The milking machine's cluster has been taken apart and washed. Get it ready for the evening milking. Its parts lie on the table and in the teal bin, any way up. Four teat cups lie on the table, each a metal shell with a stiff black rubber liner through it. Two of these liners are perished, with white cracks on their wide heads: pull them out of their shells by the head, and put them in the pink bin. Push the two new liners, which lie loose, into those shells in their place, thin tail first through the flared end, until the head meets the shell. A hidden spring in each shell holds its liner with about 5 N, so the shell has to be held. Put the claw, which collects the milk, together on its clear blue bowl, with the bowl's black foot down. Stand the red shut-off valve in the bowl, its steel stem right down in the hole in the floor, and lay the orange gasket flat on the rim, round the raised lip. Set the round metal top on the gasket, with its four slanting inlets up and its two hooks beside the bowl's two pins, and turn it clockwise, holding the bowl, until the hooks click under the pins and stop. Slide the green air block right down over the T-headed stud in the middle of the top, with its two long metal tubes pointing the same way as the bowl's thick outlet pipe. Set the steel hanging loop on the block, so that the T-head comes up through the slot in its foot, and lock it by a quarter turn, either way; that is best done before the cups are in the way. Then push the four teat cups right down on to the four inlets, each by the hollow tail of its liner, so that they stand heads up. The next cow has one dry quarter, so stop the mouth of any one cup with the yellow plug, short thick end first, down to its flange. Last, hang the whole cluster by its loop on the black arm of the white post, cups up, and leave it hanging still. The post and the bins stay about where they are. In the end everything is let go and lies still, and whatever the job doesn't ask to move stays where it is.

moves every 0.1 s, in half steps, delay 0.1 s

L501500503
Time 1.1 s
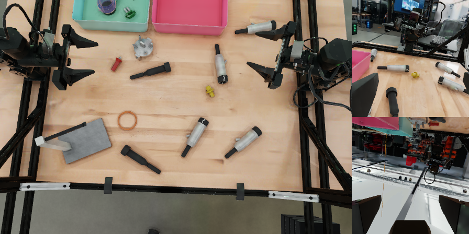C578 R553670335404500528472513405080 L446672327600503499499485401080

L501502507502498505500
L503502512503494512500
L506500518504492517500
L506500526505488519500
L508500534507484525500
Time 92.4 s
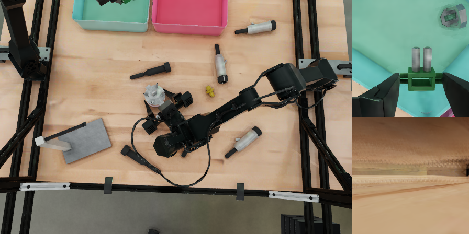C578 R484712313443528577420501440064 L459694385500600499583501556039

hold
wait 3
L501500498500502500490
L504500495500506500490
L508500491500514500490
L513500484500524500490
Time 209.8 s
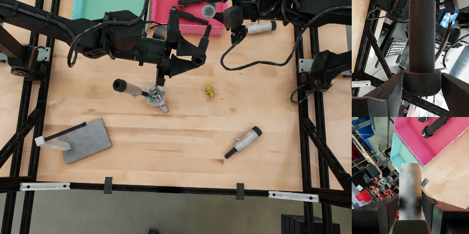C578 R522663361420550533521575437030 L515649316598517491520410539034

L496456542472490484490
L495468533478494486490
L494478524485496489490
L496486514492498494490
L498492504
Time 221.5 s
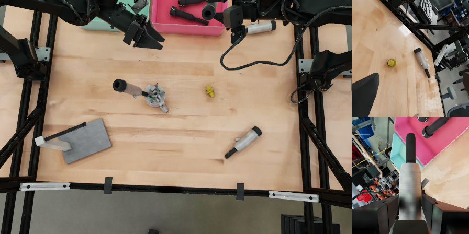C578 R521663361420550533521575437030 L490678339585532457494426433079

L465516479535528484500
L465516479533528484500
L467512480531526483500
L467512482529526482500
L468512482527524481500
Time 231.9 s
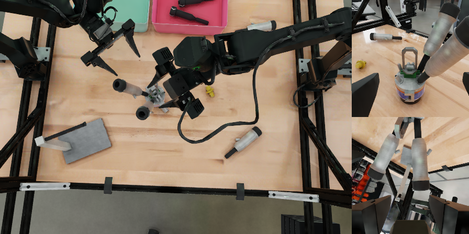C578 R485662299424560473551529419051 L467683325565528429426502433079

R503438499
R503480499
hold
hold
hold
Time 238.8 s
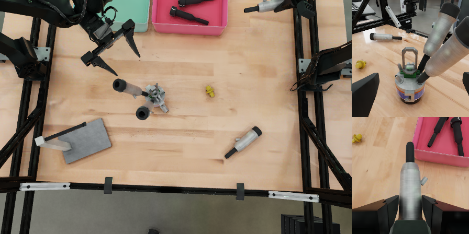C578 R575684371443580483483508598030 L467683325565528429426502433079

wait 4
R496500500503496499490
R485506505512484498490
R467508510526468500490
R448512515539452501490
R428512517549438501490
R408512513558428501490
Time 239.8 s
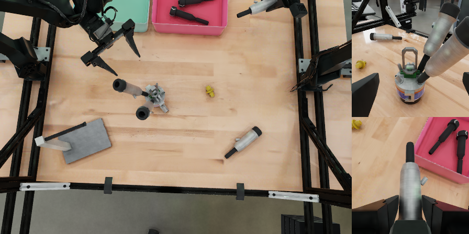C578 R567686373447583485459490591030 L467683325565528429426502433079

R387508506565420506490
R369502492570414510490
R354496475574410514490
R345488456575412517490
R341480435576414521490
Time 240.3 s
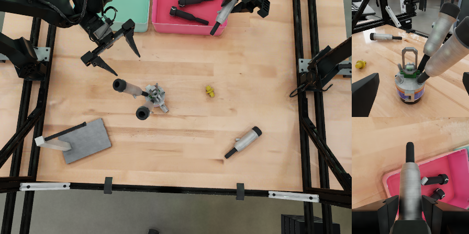C578 R533689372446584497416446512030 L467683325565528429426502433079

R344472412572416526490
R354470393566422528490
R370464380562430528490
R392464376555440530490
R413466381547448528490
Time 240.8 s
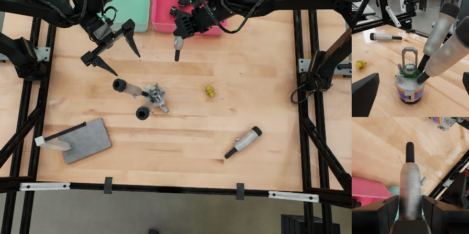C578 R498683347428569498450447432030 L467683325565528429426502433079

R436468395537460524490
R456472419526472520490
R476484453515484511490
R490492483507494505490
R497496497
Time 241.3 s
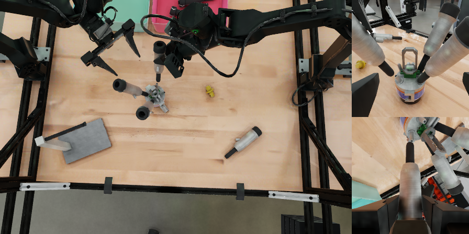C578 R487678331420560493475457413030 L467683325565528429426502433079

hold
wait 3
R501500498
R500504496
R500502496
R499504497
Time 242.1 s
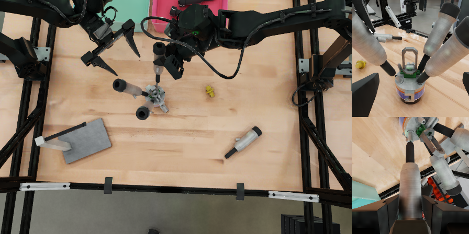C578 R487678330420559493476457413030 L467683325565528429426502433079

R497506497
R499506497
R498504499
R500508500
R499508497
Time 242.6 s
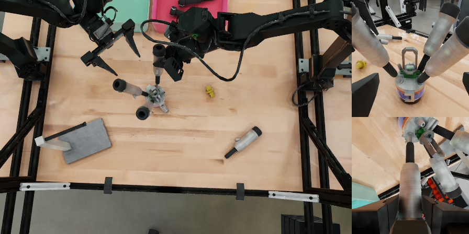C578 R487679329420559493476457413030 L467683325565528429426502433079

R500508500
R500508500
R499506497
R499508497
R498506499
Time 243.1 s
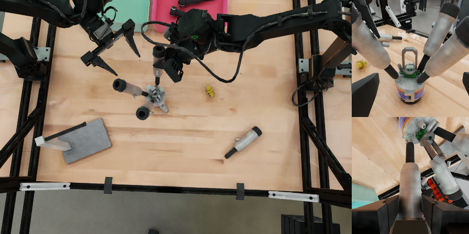C578 R487680329420559493476457413030 L467683325565528429426502433079

R500508500
R499510497
R499512497
R499510497
R499510497
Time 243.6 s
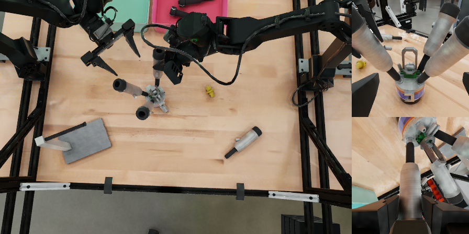C578 R486682328420559493476458413030 L467683325565528429426502433079

R499510497
R499510497
R499508497
R499508497
R500504500
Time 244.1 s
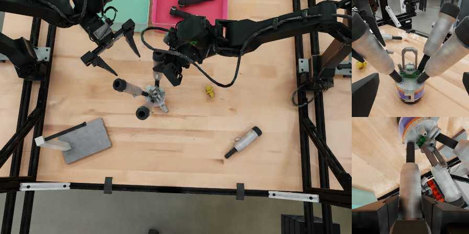C578 R486684327420559493476458413030 L467683325565528429426502433079

R500504500
hold
hold
hold
R500504500
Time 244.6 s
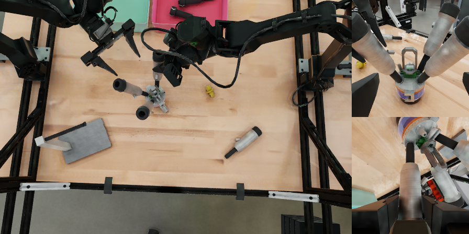C578 R486684327419559493476457413030 L467683325565528429426502433079

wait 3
R502502501500500500524
R502502501499500502524
R499502502500500500520
R499498497
R498494499
hold
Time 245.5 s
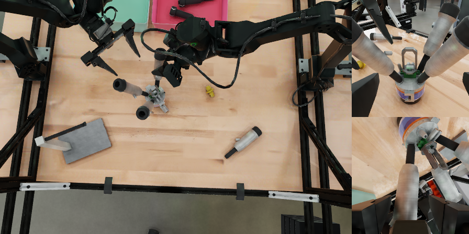C578 R486685327420559494476457413051 L467683325565528429426502433079

hold
R538474503
R572444509
R553444509
R516458503
R501478498
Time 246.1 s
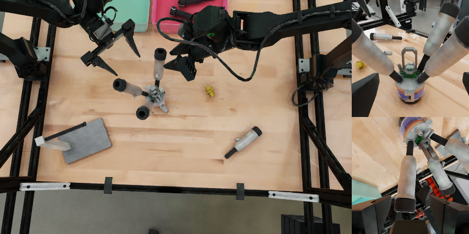C578 R495676329419559494475457413051 L467683325565528429426502433079

R500488500
hold
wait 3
R506506485501496498500
R526520448506484492500
R558540403513468486500
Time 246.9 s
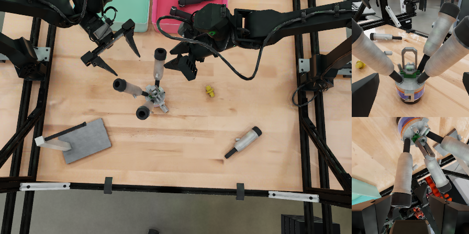C578 R496674326420560492477458412051 L467683325565528429426502433079

R590558369519454480500
R622574354525444476500
R649580359530436476500
R668584375531430478500
R674584402530430480500
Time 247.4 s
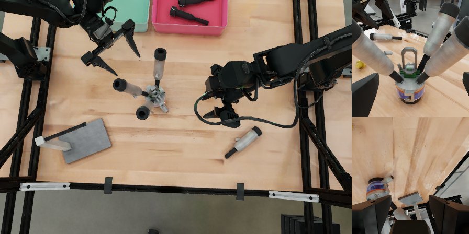C578 R524689294441576472515477404051 L467683325565528429426502433079

R666578436529434484500
R644566461527442488500
R608548481521456491500
R565530495513474495500
R526514500505490498500
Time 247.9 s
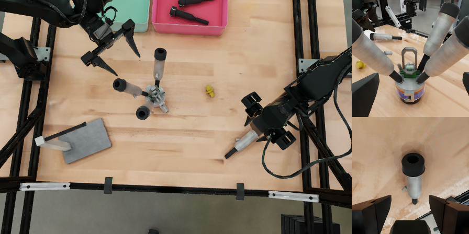C578 R559705281468589467560492420051 L467683325565528429426502433079

R504502500
hold
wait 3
R495510496
R492522492
R491528490
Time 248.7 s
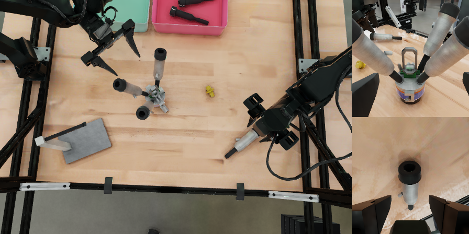C578 R559706280468589467561492421051 L467683325565528429426502433079

R491528492
R494518493
R494518493
R491522490
R491528492
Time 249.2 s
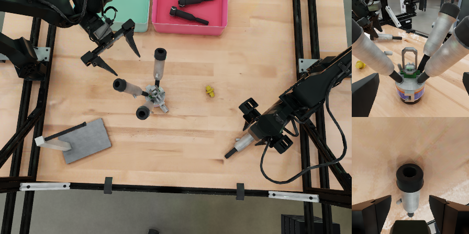C578 R556712278468589467561493421051 L467683325565528429426502433079

R491524490
R494518493
R499508497500500500460
R500504500500500500460
R501502503500500500461
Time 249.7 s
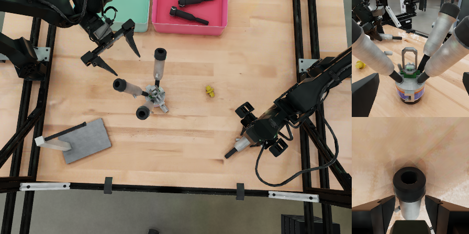C578 R555716276468589467561493421035 L467683325565528429426502433079

R500500500500500500471
R502502501501500498471
R500500500500500500471
R502456501
R503412503
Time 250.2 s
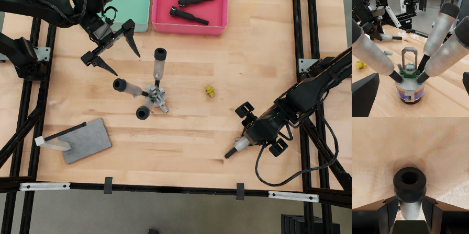C578 R555714276467588467561493421030 L467683325565528429426502433079

R502432501
R500476500
hold
hold
hold
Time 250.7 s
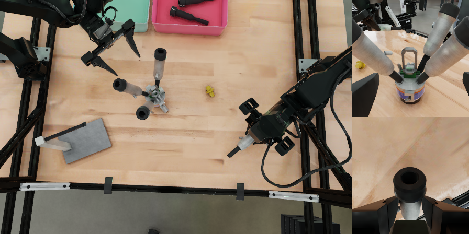C578 R555705277468589467561493421030 L467683325565528429426502433079

R495498502502500501490
R482496507511498505490
R462492519523496512490
R444488529534494517490
R430482538544490519490
R420478546556488517490
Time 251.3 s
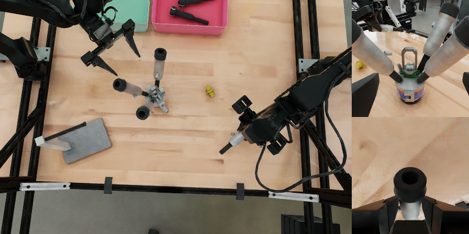C578 R547703280462590481564511424030 L467683325565528429426502433079

R414472555565486516490
R412464560573482513490
R411460567579480509490
R410454569582480502490
R417450569584482496490
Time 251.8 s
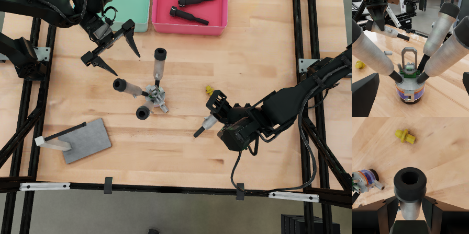C578 R525694294451583527571556457030 L467683325565528429426502433079

R422448567582484491490
R431446560580484486490
R439448552575488482490
R446450545569490481490
R455456535558494481490
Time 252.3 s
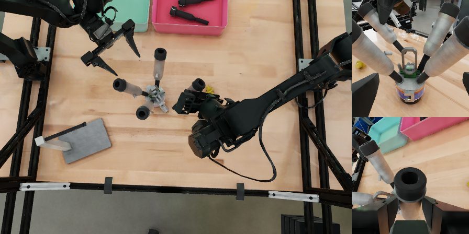C578 R507682307451556567581558510030 L467683325565528429426502433079

R464464528548496483490
R474472520537496485490
R485484511521498491490
R494494504508500497490
hold
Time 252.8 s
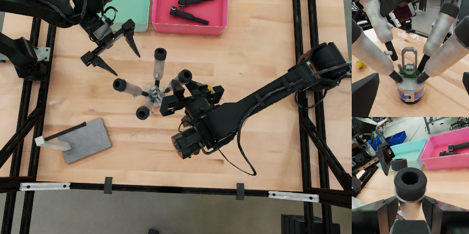C578 R499676312454537580586541530030 L467683325565528429426502433079

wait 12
R498504499
R496504498
R495506496
R494506498498498499490
R496506498
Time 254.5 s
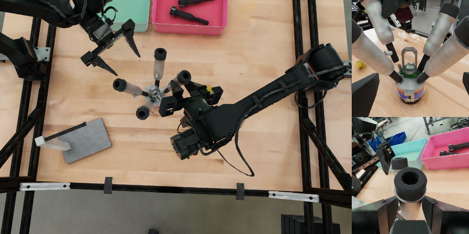C578 R499677311454537580586541530030 L467683325565528429426502433079

R498508499
R500506500
R498504499
R499506497
R498504499
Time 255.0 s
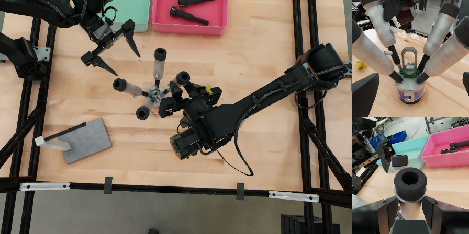C578 R498678311453538580586541531030 L467683325565528429426502433079

R498506499
R498506499
R498508499
R496508498
R496510498
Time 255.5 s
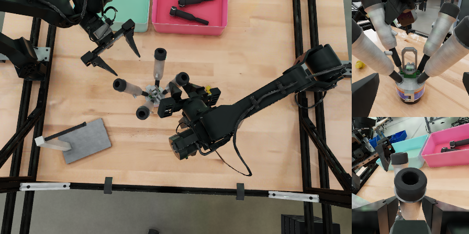C578 R497680311453538580586542531030 L467683325565528429426502433079

R498510499
R498506499
R497506501
R496508498
R496510498
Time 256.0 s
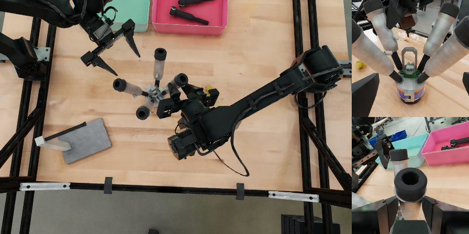C578 R497682311453538580586542531030 L467683325565528429426502433079

R498506499
R499504497
R498502499
hold
hold
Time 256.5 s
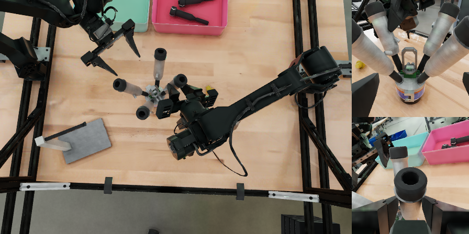C578 R496683311453538580586542531030 L467683325565528429426502433079

hold
hold
R501500498500500500524
R501502498500500500524
R500502500500502500520
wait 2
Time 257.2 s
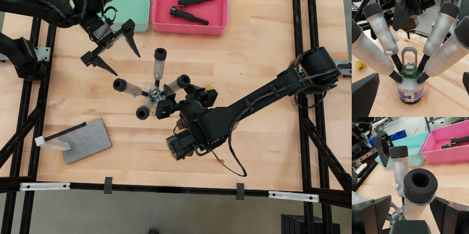C578 R496683311454538580586541530051 L467683325565528429426502433079

hold
hold
R524472473
R549444445
R539442458
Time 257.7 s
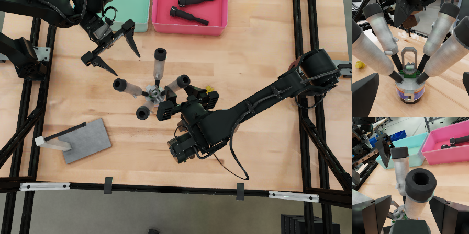C578 R499679308454538580586541530051 L467683325565528429426502433079

R514454488
R498478504
R500492500
hold
hold
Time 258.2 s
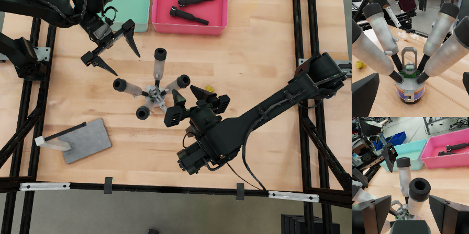C578 R502672304454538580586541530051 L467683325565528429426502433079

hold
R503522484501492481500
R513564453506480444500
R520576443508476434500
R514542467506486461500
R503510493502498490500
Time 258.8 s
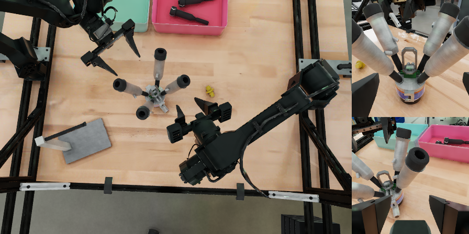C578 R505683296459549577590512541051 L467683325565528429426502433079

hold
hold
hold
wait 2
R503502503498500499500
R509510515492502494500
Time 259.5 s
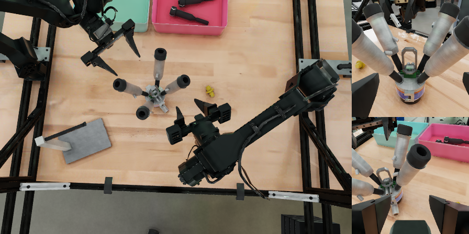C578 R505683296459549577591511541051 L467683325565528429426502433079

R519524527484502482500
R527536540475502477500
R536544543469500472500
R542548544465498470500
R549550538460494472500
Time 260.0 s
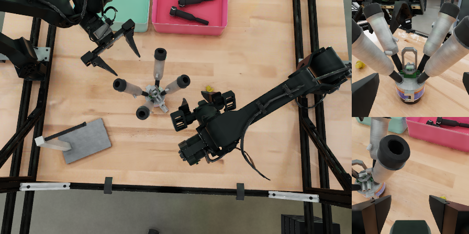C578 R511690304471569566593503538051 L467683325565528429426502433079

R552550531454488474500
R552550522453484478500
R549544512454480485500
R547538507458478491500
R543530501463480495500
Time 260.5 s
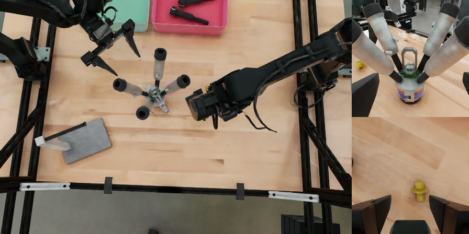C578 R524701311481593531588502547051 L467683325565528429426502433079

R534522497470482500500
R525516498478486501500
R516510498487490501500
R507504499494496500500
hold
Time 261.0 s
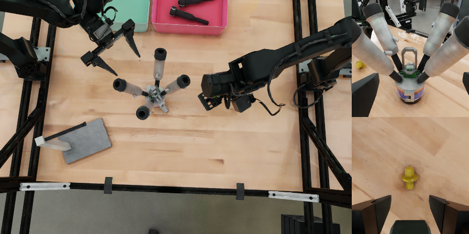C578 R531705310479597509582512555051 L467683325565528429426502433079

hold
hold
hold
R497512501500500500490
R495524502500500500490
R492528503500500500494
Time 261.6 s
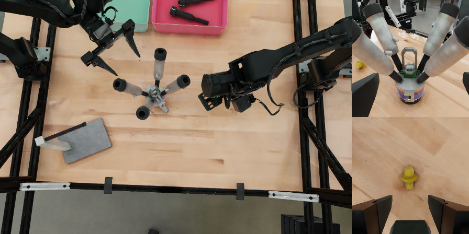C578 R531707310479597509582513555046 L467683325565528429426502433079

R493528501
R495530502
R493530501
R492528503
R492526503
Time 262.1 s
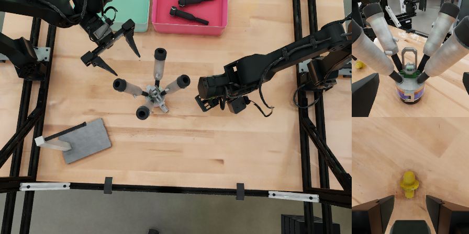C578 R530714311479597509583513555043 L467683325565528429426502433079

R496514500
R498504499500498500460
R500500500500498500460
R502502501500500500471
R501500498500500500488
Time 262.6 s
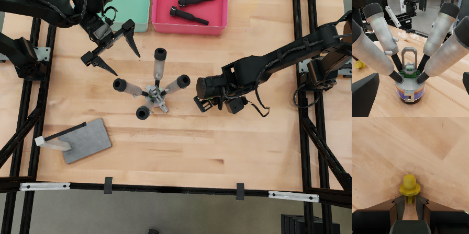C578 R529716311479597509582513555013 L467683325565528429426502433079

R501500498500500500488
R500500500500500500488
R502456501
R502410501
R502430501
R504478502
hold
